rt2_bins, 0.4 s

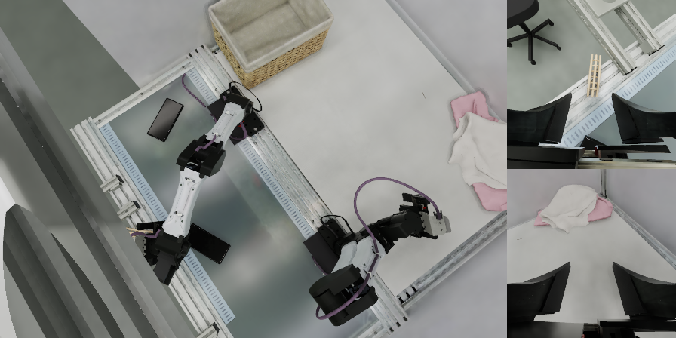R 274 -343 91, 92 -32 -21, -36 -92 -16, 80. L -515 100 58, -61 56 -56, 60 79 12, 80. Camera -190 -40 1043, 9 13 -99, 81 -58 0

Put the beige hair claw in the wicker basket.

0 128 128 128 128 128 128 0 123 132 122 127 130 124 0
